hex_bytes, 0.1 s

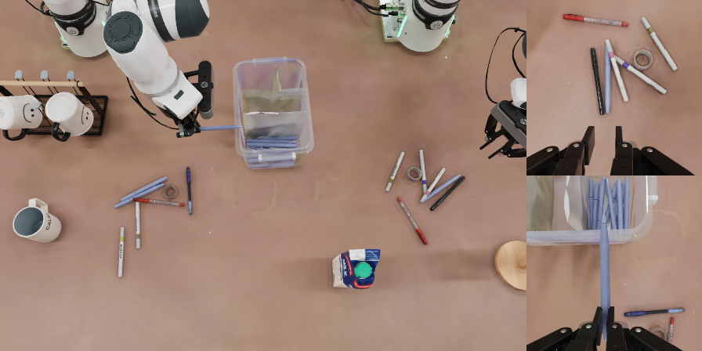R -182 869 449, 16 99 0, 5 -1 -100, 8. L 549 911 403, -21 97 -13, -54 -1 84, 25. Camera 1059, -2 94 35, 100 2 0

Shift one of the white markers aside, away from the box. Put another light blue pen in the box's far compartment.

89B8048168047A0803FFF8A87D182D80D7AA7C4B5C
